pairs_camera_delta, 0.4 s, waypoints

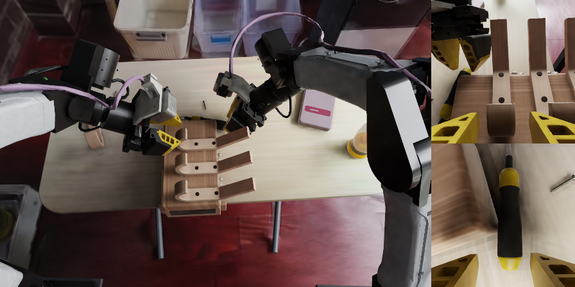R 34 -50 702, -64 41 65, 22 -71 67, 42. L -80 -21 588, 83 24 51, 4 88 -48, 40. Camera 635, -1 -46 -89

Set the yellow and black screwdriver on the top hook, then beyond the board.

R: position x=-7 y=+1 z=+9 rotation rx=+2.8 ry=+0.5 rz=+0.9 grip=-4 | L: position x=+2 y=+6 z=+16 rotation rx=+0.4 ry=-1.3 rz=-0.8 grip=-1
